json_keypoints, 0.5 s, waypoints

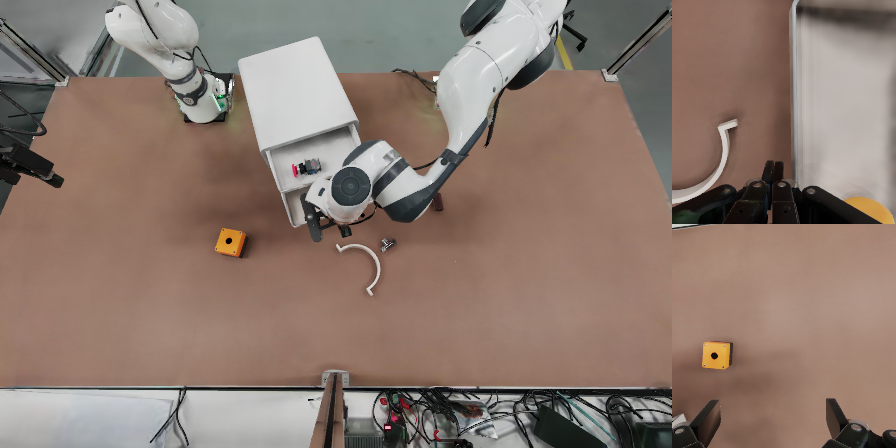R 568 -557 462, 7 1 -100, -9 -100 -2, 85. L 530 21 153, -19 -9 -98, -93 -30 21, 0. Camera 826 28 938, -33 -2 -94, 0 100 -2
{"right": {"points": [559.4, -557.8, 581.8, 572.5, -504.5, 462.9, 563.1, -609.1, 461.3]}, "left": {"points": [552.8, 31.6, 270.4, 520.8, 17.9, 155.1, 539.5, 23.9, 150.9]}}

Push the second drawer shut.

{"left": {"points": [489.3, 18.6, 269.1, 444.2, -1.0, 159.2, 462.1, 5.1, 152.6]}}
